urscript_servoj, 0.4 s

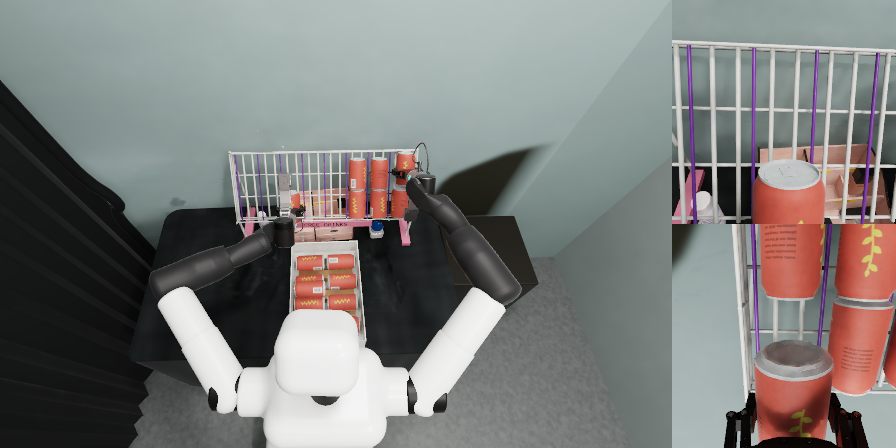R joints 124 38 -128 -66 -46 -33 22, 710 -260 415, 80 4 -60, -5 100 0, 63. L joints -105 37 103 -97 -133 13 60, 613 144 318, 79 4 -61, 5 -100 0, 63. Camera -101 -23 1324, 54 0 -84, 1 -100 0
servoj([2.1697, 0.6589, -2.2381, -1.1436, -0.8073, -0.5846, 0.3756]) # right
rq_move(33) # right
servoj([-1.8357, 0.6500, 1.8002, -1.6879, -2.3252, 0.2218, 1.0549]) # left
rq_move(33) # left

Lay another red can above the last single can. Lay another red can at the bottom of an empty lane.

servoj([2.0321, 0.5820, -2.2470, -1.0080, -0.8307, -0.5237, 0.3039]) # right
rq_move(76) # right
rq_move(75) # left
